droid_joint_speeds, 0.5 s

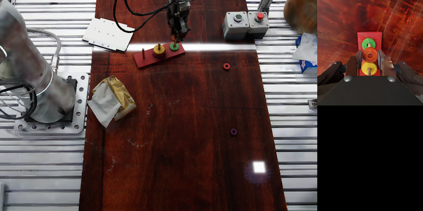R joints -21 -36 55 130 -49 51 50, 413 214 83, 0 0 -100, 36 -93 0, 30. Camera 360 -353 847, -1 38 -93, 100 0 0

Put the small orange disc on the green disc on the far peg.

[0.02, -0.01, -0.01, -0.01, 0.00, 0.00, 0.02, 1.00]
